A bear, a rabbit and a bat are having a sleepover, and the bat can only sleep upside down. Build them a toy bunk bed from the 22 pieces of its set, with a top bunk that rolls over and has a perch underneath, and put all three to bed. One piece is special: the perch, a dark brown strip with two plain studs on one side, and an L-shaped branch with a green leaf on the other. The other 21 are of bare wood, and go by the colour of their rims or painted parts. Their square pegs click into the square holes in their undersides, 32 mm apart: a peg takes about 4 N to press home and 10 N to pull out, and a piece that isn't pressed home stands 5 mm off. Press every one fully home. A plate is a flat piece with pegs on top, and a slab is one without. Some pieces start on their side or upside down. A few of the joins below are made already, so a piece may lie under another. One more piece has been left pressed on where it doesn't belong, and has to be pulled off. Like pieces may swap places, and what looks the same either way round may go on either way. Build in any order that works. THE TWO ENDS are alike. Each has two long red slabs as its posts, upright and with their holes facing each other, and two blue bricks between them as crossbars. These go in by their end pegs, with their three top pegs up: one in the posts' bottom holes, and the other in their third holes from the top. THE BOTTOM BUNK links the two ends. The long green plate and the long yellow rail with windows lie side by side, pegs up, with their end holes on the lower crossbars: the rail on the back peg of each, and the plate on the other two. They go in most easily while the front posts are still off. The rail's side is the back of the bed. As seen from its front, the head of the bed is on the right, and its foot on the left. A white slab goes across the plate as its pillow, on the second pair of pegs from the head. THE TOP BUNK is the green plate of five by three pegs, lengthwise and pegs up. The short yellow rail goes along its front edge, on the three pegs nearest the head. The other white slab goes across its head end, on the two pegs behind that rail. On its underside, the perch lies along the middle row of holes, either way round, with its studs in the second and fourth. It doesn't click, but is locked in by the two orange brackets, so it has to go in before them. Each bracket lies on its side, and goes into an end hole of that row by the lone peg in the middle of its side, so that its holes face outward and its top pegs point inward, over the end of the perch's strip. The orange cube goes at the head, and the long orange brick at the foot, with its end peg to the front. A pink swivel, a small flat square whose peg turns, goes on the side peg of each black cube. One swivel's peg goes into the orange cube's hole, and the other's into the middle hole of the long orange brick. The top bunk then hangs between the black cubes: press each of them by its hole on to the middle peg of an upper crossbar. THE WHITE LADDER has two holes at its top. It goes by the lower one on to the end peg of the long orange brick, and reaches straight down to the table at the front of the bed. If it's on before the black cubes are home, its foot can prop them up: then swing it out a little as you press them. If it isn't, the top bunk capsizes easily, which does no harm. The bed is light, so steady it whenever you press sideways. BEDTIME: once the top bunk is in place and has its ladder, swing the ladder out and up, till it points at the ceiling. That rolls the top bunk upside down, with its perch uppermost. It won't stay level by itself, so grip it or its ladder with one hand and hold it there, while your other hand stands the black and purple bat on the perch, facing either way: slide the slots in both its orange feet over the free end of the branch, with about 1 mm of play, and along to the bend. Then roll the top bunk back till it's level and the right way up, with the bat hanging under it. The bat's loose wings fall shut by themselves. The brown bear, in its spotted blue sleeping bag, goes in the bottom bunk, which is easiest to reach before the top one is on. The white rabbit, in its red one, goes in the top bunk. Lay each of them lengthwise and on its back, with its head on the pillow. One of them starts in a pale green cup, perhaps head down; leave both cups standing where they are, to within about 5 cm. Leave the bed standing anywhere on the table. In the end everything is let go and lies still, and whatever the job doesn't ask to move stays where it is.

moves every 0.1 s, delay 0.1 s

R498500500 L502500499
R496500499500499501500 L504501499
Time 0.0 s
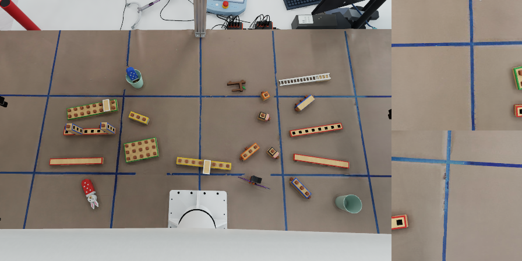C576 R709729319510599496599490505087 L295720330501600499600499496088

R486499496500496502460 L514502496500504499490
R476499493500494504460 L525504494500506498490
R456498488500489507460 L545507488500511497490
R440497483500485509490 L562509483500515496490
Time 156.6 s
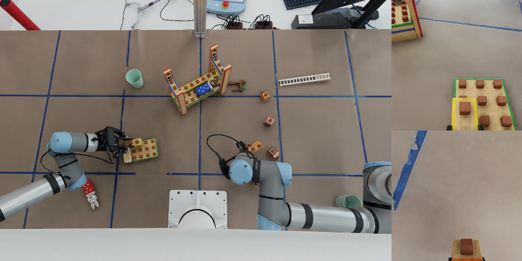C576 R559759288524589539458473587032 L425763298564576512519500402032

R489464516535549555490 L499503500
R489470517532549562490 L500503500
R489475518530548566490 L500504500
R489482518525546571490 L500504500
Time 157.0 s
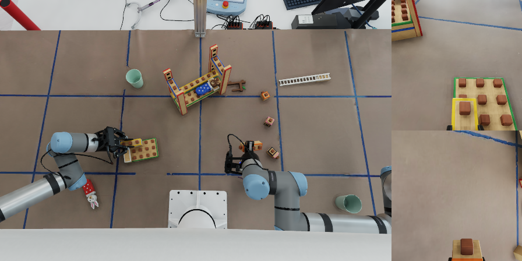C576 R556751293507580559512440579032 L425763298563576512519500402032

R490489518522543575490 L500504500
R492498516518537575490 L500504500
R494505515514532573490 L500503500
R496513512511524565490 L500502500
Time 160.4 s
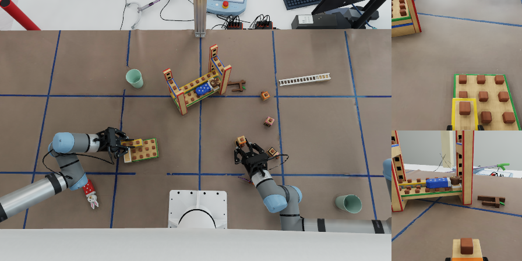C576 R551759300471543585595500533039 L425766298563577512519500402032

L498505499
L497506499499499502490
L497506499
L497507499
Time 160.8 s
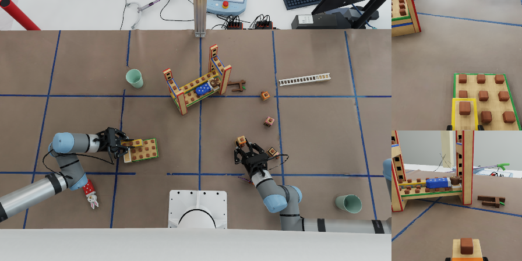C576 R551759300471543585595500533039 L425766298563576512519500402032

L497507499
L497507499
L497507499
L497506499
L497507499
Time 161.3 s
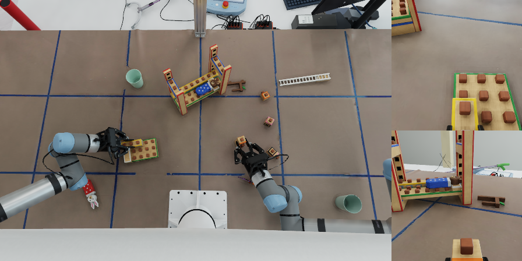C576 R551759300471543585595500533039 L425766298563577512519500402032

L497507499
L497507499
L497506499
L497506499
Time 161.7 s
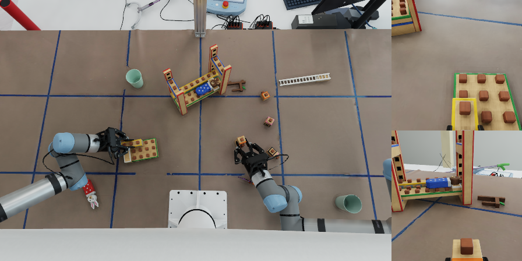C576 R551759300471543585595500533039 L425766298563577512519500402032

L497507499
L497507499
L497506499
L497506499
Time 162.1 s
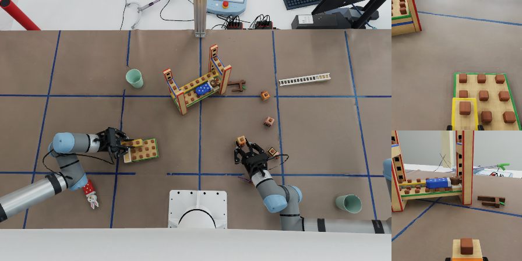C576 R551759300471543585595500533039 L425766298563577512519500402032

L497506499
L497506499
L497506499
L497506499
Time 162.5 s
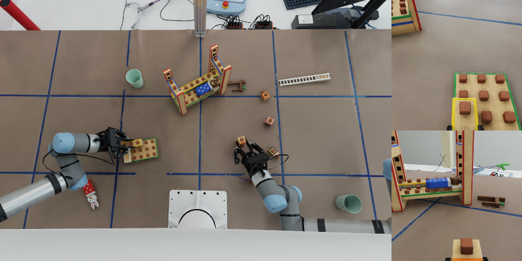C576 R551759300471543585595500533039 L425766298563577512519500402032

R501500499 L498505499
R501499498 L499503499
R502497494 L499501499500500501490
R504495489 L500500500
R507491481 L500499500
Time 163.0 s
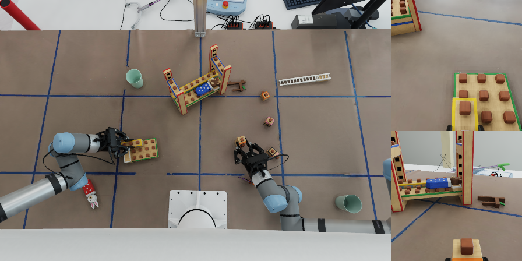C576 R551759300471543585595500533039 L425766298562577512519499402032

R510488474 L500498500
R513483468498501500500 L500493500
R515478465497501501500 L500488500
R516472475488504504481 L500477500
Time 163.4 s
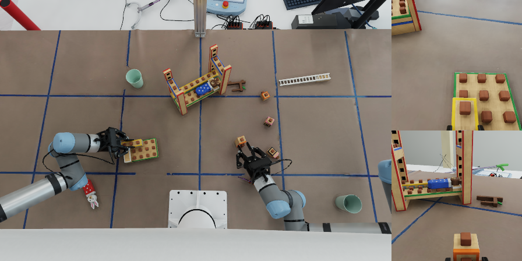C576 R553756294471543585595500532039 L425766298562578512519500402032

R516467487480507507481 L499468500
R516465508469513511481 L501454502503501495490
R516465525461518515490 L502443503507502491490
R516470543457525517494 L506435507515504481490
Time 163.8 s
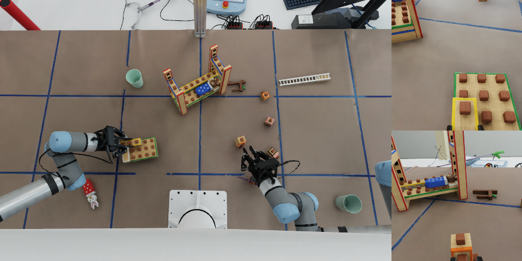C576 R557749291472554579596510527024 L426759298563577512519500402032

R516475555455530519500 L510430509522506473490
R514483566456535520500 L513429511530508467490
R511488573458538520500 L514430511535508463490
R508496579461541519500 L516430510540508463490
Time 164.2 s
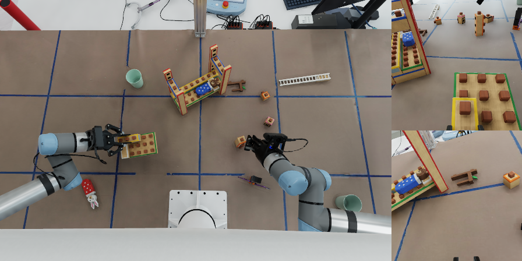C576 R560743303478576561596529497021 L428743300577560520515513402032

R506501582464543518500 L518429508544507463490
R503508585466546516500 L518427507547505465490
R500513587468547514500 L519426506549503467490
R497517587470548512500 L519425505550499469490
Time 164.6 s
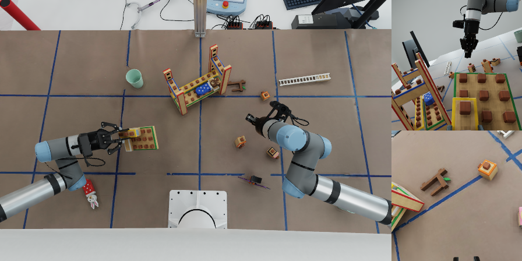C576 R562744323484590541582536455021 L433726302592524529517542411032

R494521587471549510500 L519424504551497471490
R489523586472549507500 L519424503551493472490
R485525585473549504500 L519424503551490473490
R479525580474545501500 L518425502550486472490
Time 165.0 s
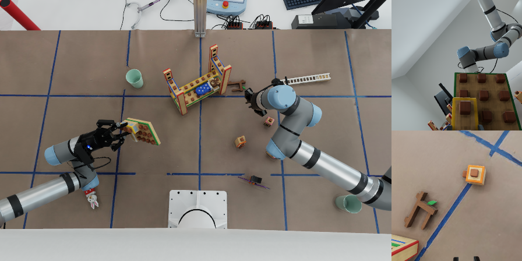C576 R560750343489597524553526419021 L438707303594487533532569435032

R474524574475542499500 L517426502549484471490
R471518561481532498500 L515428502547481468490
R469513550486523498500 L514429502545479466490
R474507534491514499500 L512432502542477463490
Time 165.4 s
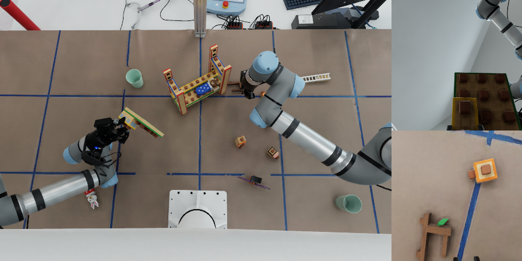C576 R555756361494600507522508403021 L443689304582451530557578472032

R480503522495508499500 L511434503539476461490
R487501513497504500500 L509439503535476460490
R493500507 L508443504531477460490
R496500504 L506452504524481466490
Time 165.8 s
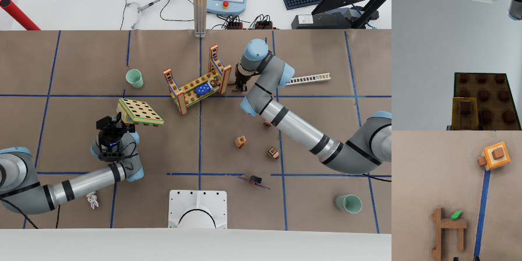C576 R550757367495600501513502401021 L446673304556420521581558509032

R499500502 L504459505519484471490
L503470505512489480490
L502479504507493487490
L501487503504496493490
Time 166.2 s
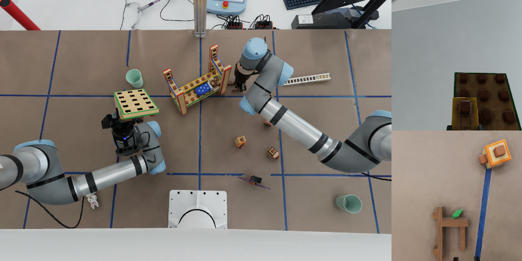C576 R549757368495600501513501401021 L447662305531406512590533529032

L500493502502498497490
L500496502
L500498501
hold
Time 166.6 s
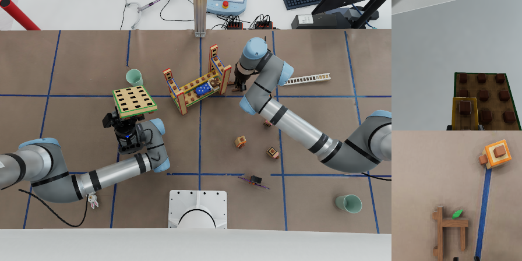C576 R549757368495600501513501401021 L447660305527404510590529532032

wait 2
R500501500
R501503500
R504510501
R507516501501501499500
R509527502
R511536501
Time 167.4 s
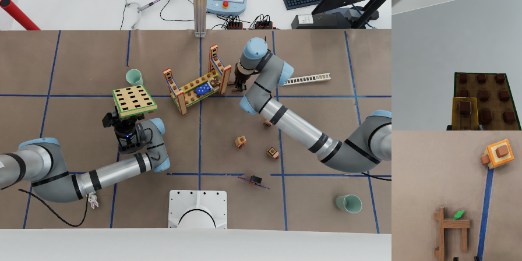C576 R550758369495600501512502401021 L447660306527404510590529532032

R509540500
R506542500
R503537499
R502533498
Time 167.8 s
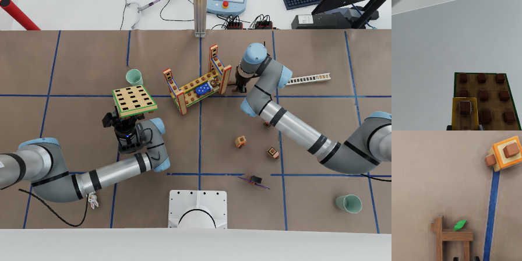C576 R552767369495600502512502401021 L447660306527404510590529532032

R500524498
R499517498
R499511498500500500492
R499507498500500500492
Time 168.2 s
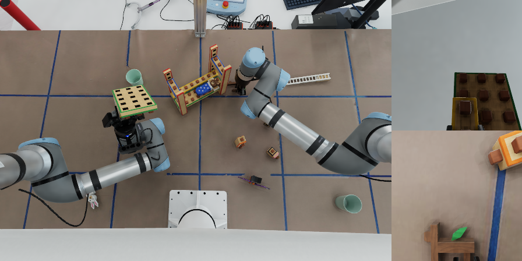C576 R552773369495600502511502401021 L447660306527404510590529532032

R499504499500500500479
R499503499500500500479
R499502499500500500485
R499502498500499500487
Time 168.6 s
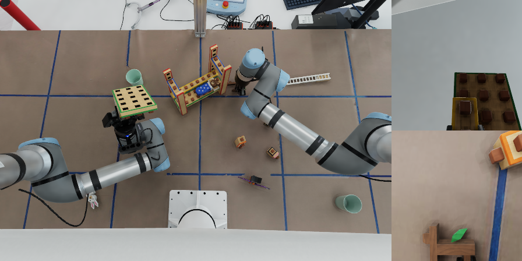C576 R552774369495600502511502401010 L447660306527404510590529532032

R499500498500499500493
R499498498500499500493
R499489498499499500493
R499480498
R500472498
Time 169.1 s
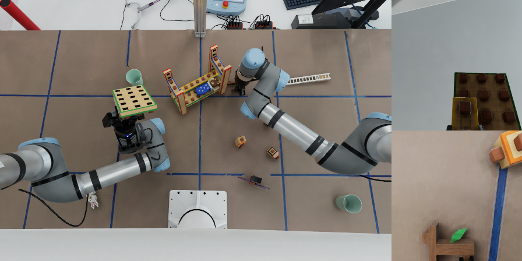C576 R552773369495600502512502401007 L447660306527404510590529532032

R501466500
R501471499
R502478499
R502486499
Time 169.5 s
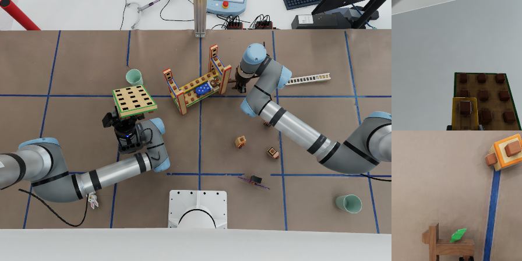C576 R551766369495600501512502401007 L447660306527404510590529532032

R502492499
R502496499
R502498499
hold
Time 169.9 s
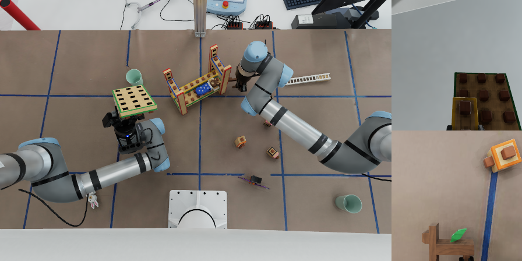C576 R551763369495600501512502401007 L447660306527404510590529532032

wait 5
R500500501
R500498502
R502489507501498502493
R503479513502495503493
R504463521505487508493
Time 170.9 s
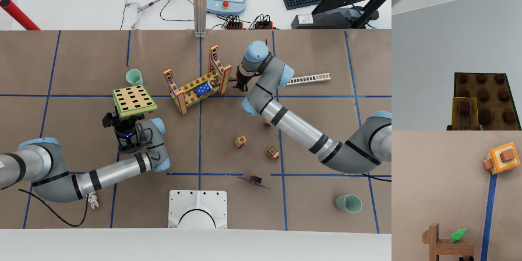C576 R552762370495600501512502401007 L447660306527404510590529532032

R504449527507479513493
R502436530511470518493
R499426532515462521493
R494421529519456523493
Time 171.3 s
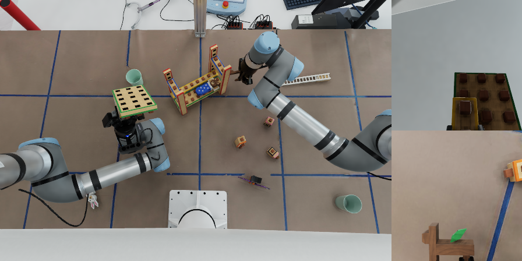C576 R553752375485599505527509404007 L447660306527404510590529532032

R489418526523452523493
R484417521527449523493
R479417516530448522493
R474419510533447520493
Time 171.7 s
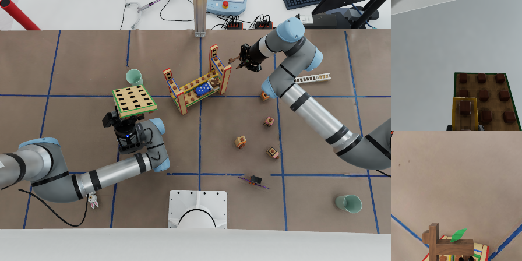C576 R550732382463592512557533425007 L447660306527404510590529532032

R471420506536447519493
R464421500539448517493
R460422496541449517493
R456424491543450515493
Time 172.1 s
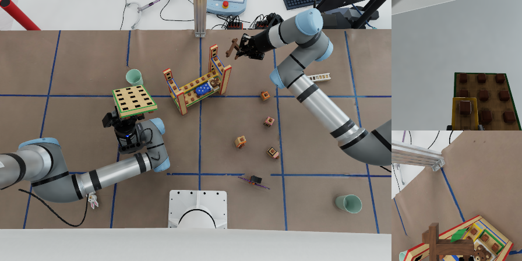C576 R544713384442580516574560468007 L447660306527404510590529532032

R452426487544452515493
R449428482546454514493
R446430478547456514493
R444433474548458514493
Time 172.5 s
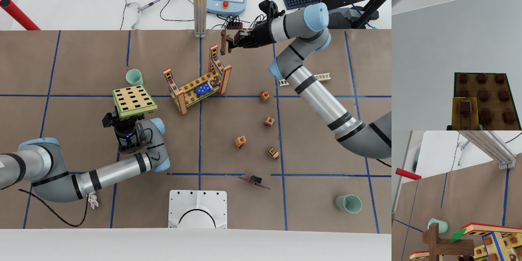C576 R532696382426566515567571522007 L447660306527404510590529532032

R442434471549460514493
R439437467549462515493
R437440464549464516493
R436442461549466517493
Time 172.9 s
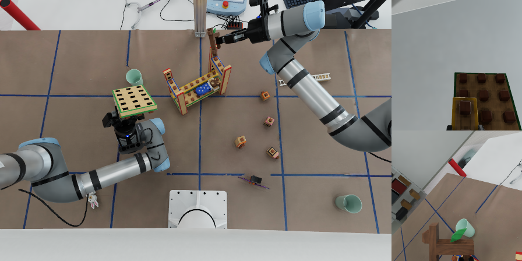C576 R519680376415551512544558569007 L447660306527404510590529532032

R435443459549468518493
R434445456549470520493
R433446454548472521493
R433448452547474523493
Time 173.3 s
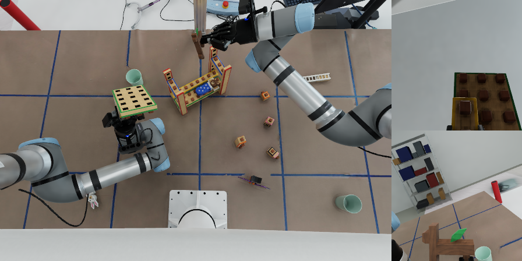C576 R503666367406534504514528595007 L447660306527404510590529532032

R432449450547476524493
R432450447546478526493
R433452446545480527493
R433454443543482529493
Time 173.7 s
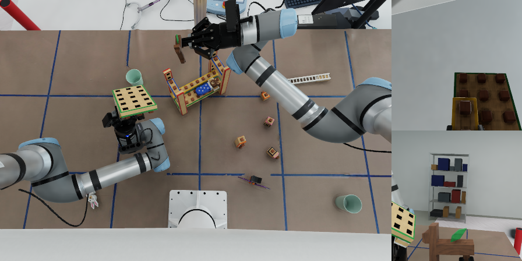C576 R487654355401516494492489599007 L447660306527404510590529532032

R433456442542483531493
R435459439540485532493
R436462438538487533493
R443470438533489531493
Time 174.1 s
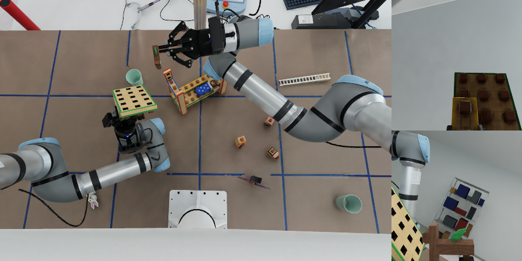C576 R471644342402496481486452586007 L447660306527404510590529532032

R449478439528491528493
R462491447520494521493
R474502455513496514493
R484507468508498509493
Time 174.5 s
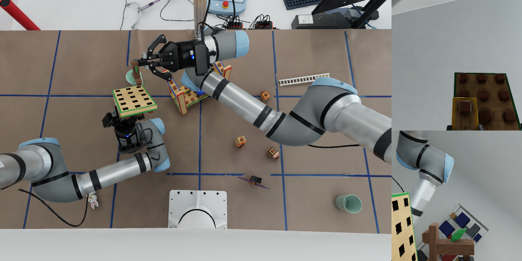C576 R459638328407480471493430571007 L447660306527404510590529532032

R491508478504499505493
R495505486502499503493
R498504492
R499502495
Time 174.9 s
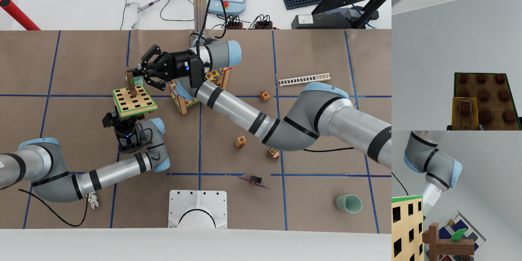C576 R456640322408476468496426567007 L447660306527404510590529532032

R499501497
R499501498
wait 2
R500501499
R500501498
R500502497
R500504496
R500504495
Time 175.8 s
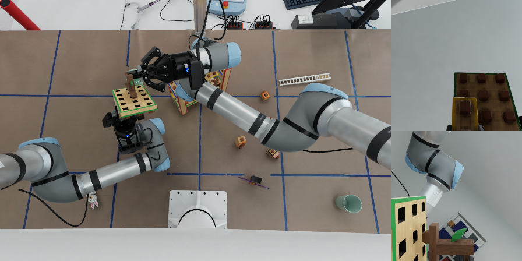C576 R456640321408476468496426567007 L447660306527404510590529532032

R500505495
R500504495
R500503496
R500502497
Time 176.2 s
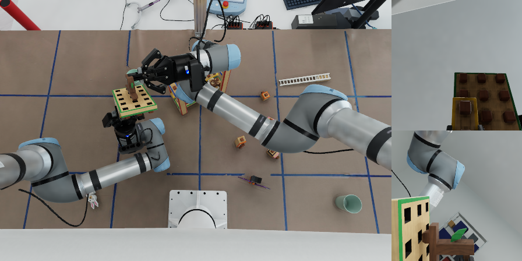C576 R456641320408476468496426567007 L447660306527404510590529532032

R500502497
R500502497
R500503497
R499503497
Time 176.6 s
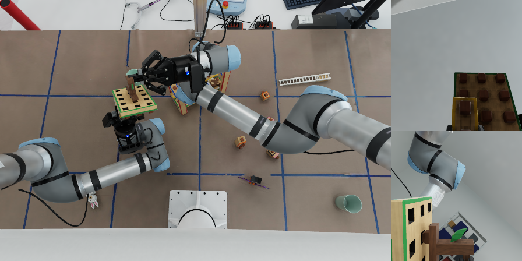C576 R456642319408476468496426567007 L447660306527404510590529532032

R499503497
R499502497
R500502498
R500501498
